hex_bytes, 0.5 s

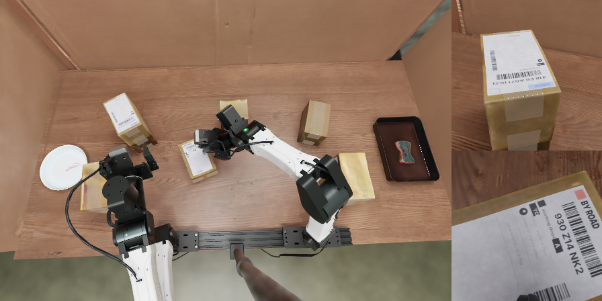R -79 786 266, -70 71 -5, -6 1 100, 0. L -288 638 214, -30 27 92, 95 0 31, 94. Camera 908, -1 95 32, 100 1 0

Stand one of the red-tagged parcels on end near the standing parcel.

7A57FC8827FB7FC7F8FFF800800800800800800000
